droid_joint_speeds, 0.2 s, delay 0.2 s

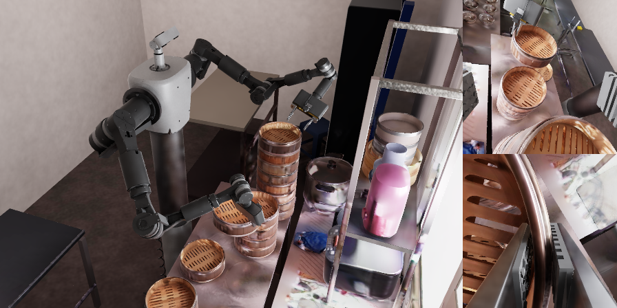R joints -47 54 50 -96 61 90 -21, 537 -283 351, 16 29 -94, 86 -50 -1, 11. L joints -155 -98 102 -53 -72 111 45, 606 117 626, -35 -77 -54, -92 18 35, 80. Camera 877 -1473 1540, -29 77 -56, 94 35 0

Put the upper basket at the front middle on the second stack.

[0.09, 0.67, -0.07, 0.40, -0.55, 0.01, 0.44, 1.00, 0.00, 0.00, 0.00, 0.00, 0.00, 0.00, 0.00, 0.00]
